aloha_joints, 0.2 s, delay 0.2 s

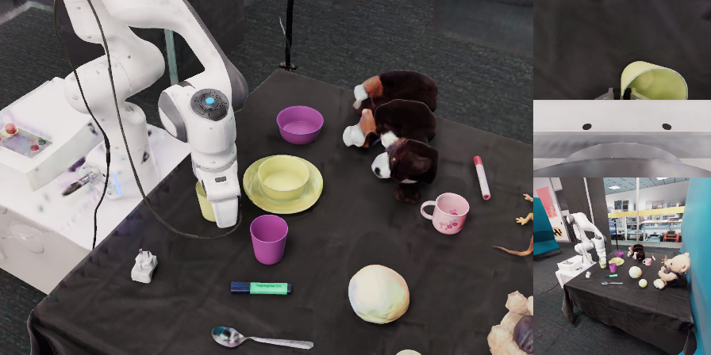R joints -13 -16 -8 -153 3 133 -23, 362 -132 71, -8 8 -99, -71 70 11, 3. Camera 904 -864 982, -37 64 -68, 87 50 0
[-0.227, -0.275, -0.144, -2.667, 0.053, 2.321, -0.407, 0.03]

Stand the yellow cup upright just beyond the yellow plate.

[-0.236, -0.370, -0.138, -2.622, 0.034, 2.186, -0.389, 0.00]
